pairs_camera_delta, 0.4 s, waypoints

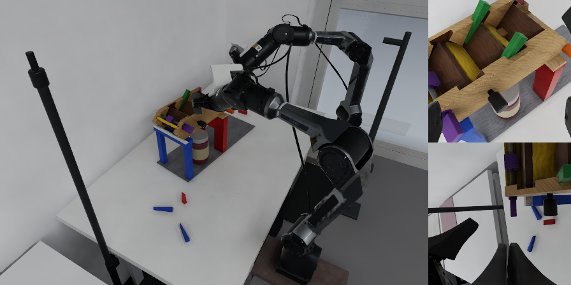R 33 -177 921, -74 67 3, 39 39 84, 0. L -9 -110 884, -30 3 95, 95 -13 30, 88. Camera 775, 0 -78 -63

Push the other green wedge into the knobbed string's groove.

R: position x=-21 y=+6 z=+41 rotation rx=-4.1 ry=-5.2 rz=-6.0 | L: position x=+0 y=+0 z=+0 grip=+1
